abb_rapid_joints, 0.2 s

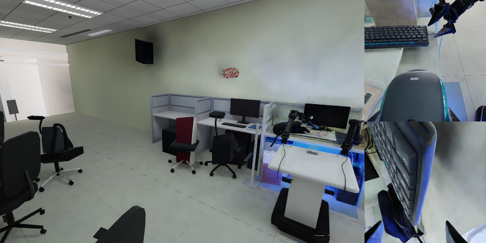R joints -26 100 27 37 -55 71, 359 -333 76, 78 50 -37, -41 -2 -91, 58. L joints -16 117 105 -48 60 60, 413 27 232, -3 -90 -44, -100 3 -1, 59. Camera -2638 73 901, 79 56 -24, 58 -82 0
T_ROB_R: MoveAbsJ [-26.2,100.0,27.4,37.0,-54.7,70.8], vmax, fine, tool0;
T_ROB_R: g_MoveTo 57.8;
T_ROB_L: MoveAbsJ [-16.5,116.8,104.8,-48.4,59.8,60.3], vmax, fine, tool0;
T_ROB_L: g_MoveTo 58.9;

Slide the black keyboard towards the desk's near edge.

T_ROB_R: MoveAbsJ [-26.3,101.1,27.5,36.7,-53.6,72.2], vmax, fine, tool0;
T_ROB_R: g_MoveTo 57.6;
T_ROB_L: g_MoveTo 18.1;
